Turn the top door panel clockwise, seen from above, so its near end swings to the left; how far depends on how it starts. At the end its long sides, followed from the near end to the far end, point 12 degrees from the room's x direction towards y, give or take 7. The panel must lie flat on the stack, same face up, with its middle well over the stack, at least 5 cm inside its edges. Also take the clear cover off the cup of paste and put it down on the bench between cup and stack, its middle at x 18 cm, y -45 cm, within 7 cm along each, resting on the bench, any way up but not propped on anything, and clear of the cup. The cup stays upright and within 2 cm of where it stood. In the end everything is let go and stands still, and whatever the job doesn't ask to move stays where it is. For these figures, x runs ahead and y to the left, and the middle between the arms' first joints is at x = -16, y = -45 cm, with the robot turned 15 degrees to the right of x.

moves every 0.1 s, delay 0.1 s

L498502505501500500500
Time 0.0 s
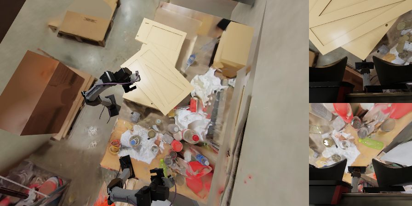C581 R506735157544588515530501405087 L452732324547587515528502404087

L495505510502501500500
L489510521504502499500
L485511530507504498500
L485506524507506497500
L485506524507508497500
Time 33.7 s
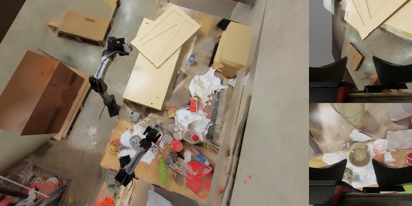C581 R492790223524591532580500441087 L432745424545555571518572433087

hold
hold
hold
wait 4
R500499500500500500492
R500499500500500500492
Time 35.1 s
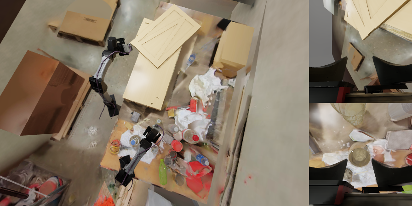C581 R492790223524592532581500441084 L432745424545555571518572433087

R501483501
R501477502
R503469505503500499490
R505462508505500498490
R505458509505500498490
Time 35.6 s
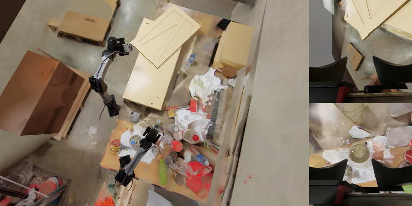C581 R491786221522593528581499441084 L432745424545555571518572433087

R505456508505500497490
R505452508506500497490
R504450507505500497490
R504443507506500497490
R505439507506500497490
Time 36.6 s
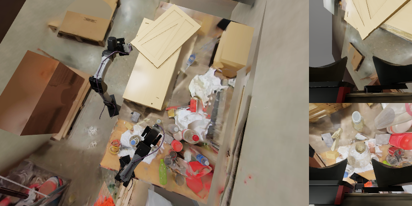C581 R491751227524590535583500444084 L432745424545555571518572433087

R480499543507485499490
R480498544508485498490
R478497545508484498490
R477497545508483498490
R477497546508483498490
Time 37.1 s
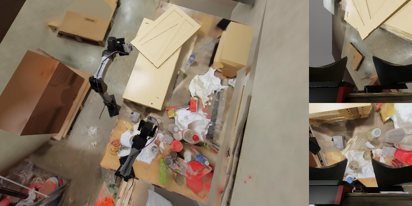C581 R483752244517586547593502463084 L432745424545555571518572433087

R477497545508484498490
R476497545508483498490
R476497545508483499490
R478497542507484499490
R483497532506488499490
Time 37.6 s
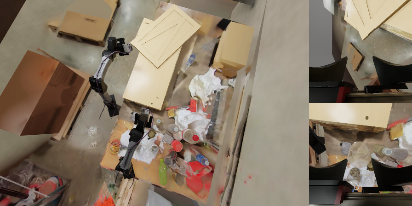C581 R476753258510582556598502480084 L432745424545555571518572433087

R484496528506489499490
R486495525506490499490
R486494525506491499490
R486496522505492499490
R488497520504493499490
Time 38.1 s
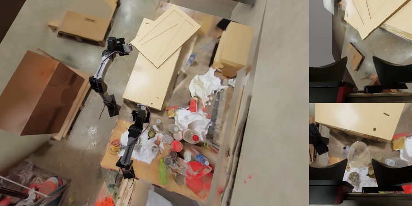C581 R472754267504580561600501491084 L432745424545555571518572433087

R489496518504494500490
R491496515503495500490
R491496514503495500490
R490496514503495500490
R489497514503495500490
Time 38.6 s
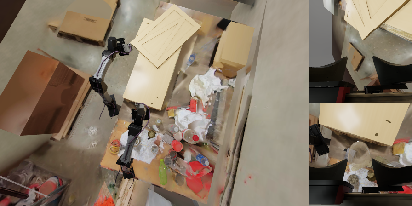C581 R471754271502578563600500496084 L432745424545555571518572433087

R489498513503495500490
R491498511502496500490
R493497510502497500490
R494496508502497500490
R493497507502497501490
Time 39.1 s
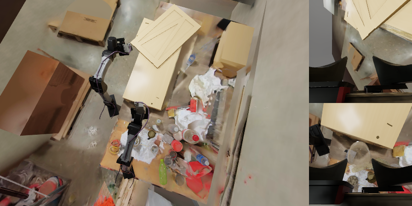C581 R470754273501577563600500498084 L431745424545555571518572433087

R493497506502498501490
R493497506
R494498505
R496498504
R498499503
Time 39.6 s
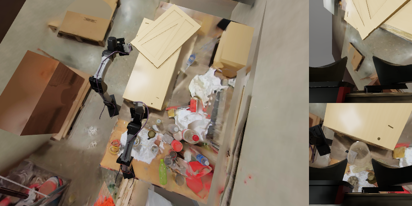C581 R468753274499577564600501501084 L432745424545555571518572433087

hold
hold
hold
R500505500499500500490
R500511500497500500490
R500525499492500500490
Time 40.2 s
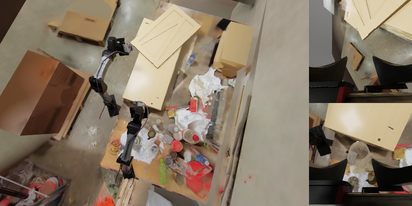C581 R468753275499576565600501501084 L431745424545555571518572433087

R500538499488500500490
R502545498487500499490
R505545497487501498490
R510539497489501497490
R515538497491501497490
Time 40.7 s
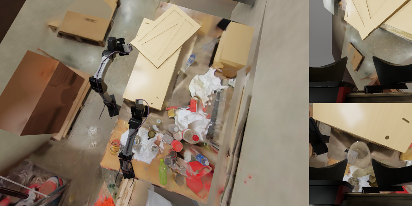C581 R467769276496584554600503501084 L431745424545555571518572433087

R521533497494500497490
R526528498497500497490
R525529495495501498490
R525534491492501499490
R522535490491501499490
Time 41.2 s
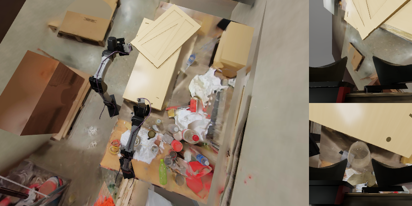C581 R472778278498586551600501502084 L432745424545555571518572433087

R520529491492501499490
R516516492495501499490
R518510492497501498490
R520506491498501498490
R519507491498501498490
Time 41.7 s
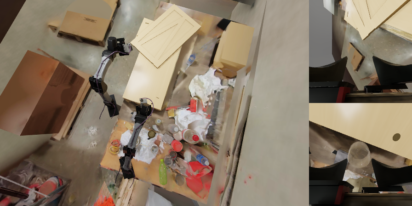C581 R475786277497589546600502502084 L431745424545555571518572433087

R518510491497501498490
R515513491497501499490
R513514491497501499490
R512517490496501500490
R510520489496501500490
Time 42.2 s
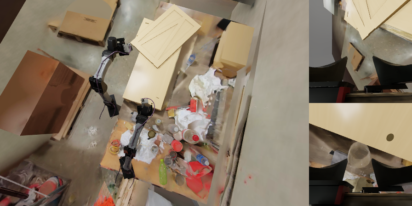C581 R478787277498588547600501502084 L431745424545555571518572433087

R510517490496501500490
R509515489496501500490
R509510489496501500490
R509509489496501500490
R509509489496501500490
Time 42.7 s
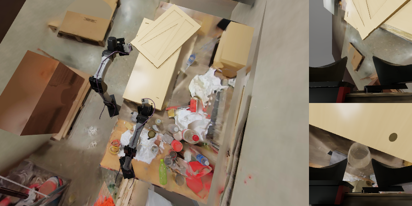C581 R478789277498588547600501503084 L431745424545555571518572433087

R509509489496502500490
R507509490496501500490
R504507493
R502503496
R500503498
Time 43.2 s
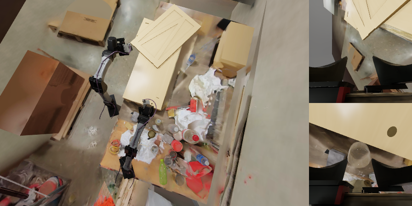C581 R480790275498589545600501502084 L431745424545555571518572433087

R500502498
R500502498
R500502499
R500502499
R500502499
hold
R499502499
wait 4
R500502499500501500514
R499501499500501500505
hold
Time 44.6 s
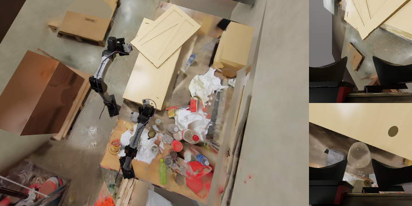C581 R480793273498591542600501502086 L431745424545555571518572433087

R501492505
R501492505
R501492504
R500487504
R501482504
R501475504
R502469507504500499500
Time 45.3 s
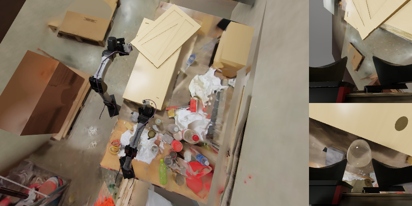C581 R480791273498591541600501501086 L431745424545555571518572433087

R500464507507500499500
R499463507510500500500
R494453501512499500500
R490435498515499500500
R486424494516499501500
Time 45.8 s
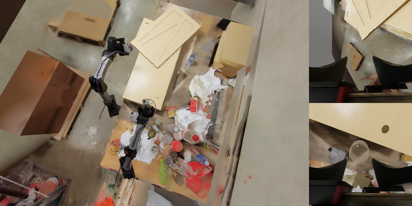C581 R480783273499589546600500500086 L431745424545555571518572433087

R484423493516499501500
R485442493512499501500
R487461493507499502500
R490479494503498503500
R492486497503498502500
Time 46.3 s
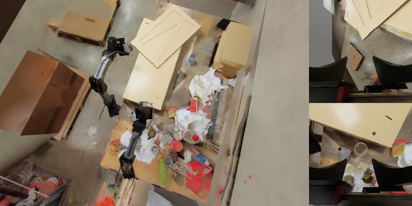C581 R477762271501582557600499499086 L431745424545555571518572433087

R494484501505498501500
R494484501505498501500
R494484501504498501500
R494485500504498501500
R495484501504498501500
R496485500504499500500
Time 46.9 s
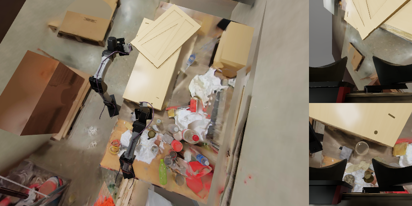C581 R476762271499582558600501500086 L431745424545555571518572433087

R498489501503499500500
R499493500
R500498501
hold
hold
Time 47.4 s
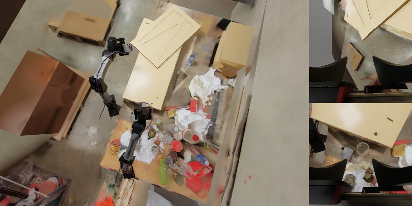C581 R475759271498580560600501501086 L431745424545555571518572433087

hold
R501502501
R500503500
R500503500
R500504500
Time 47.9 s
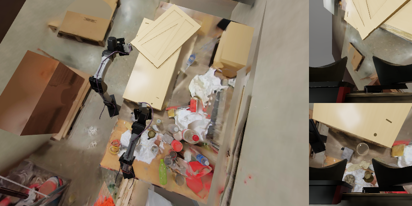C581 R475758271499580560600501501086 L431745424545555571518572433087

R500504500
R500503500
R500503500
R500503500
R500503500
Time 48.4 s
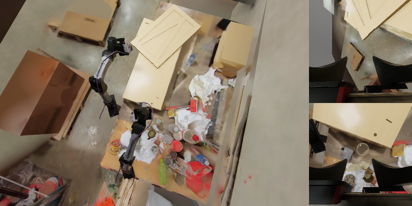C581 R475758271499580560600501501086 L431745424545555571518572433087

R500503500
R500503500
R500503500
R500503500
R500503500
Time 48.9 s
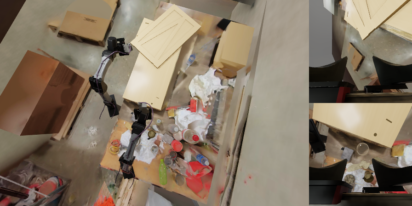C581 R475758271499580560600501501086 L431745424545555571518572433087

R500503500
done
